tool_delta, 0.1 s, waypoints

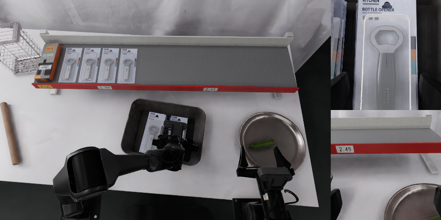R 289 701 162, 1 20 98, 100 -1 0, 98. L 30 840 236, 7 87 48, 99 1 -16, 76. Camera 881, -1 92 40, 100 1 0

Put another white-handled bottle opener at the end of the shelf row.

R500500500 L518500466499500501499
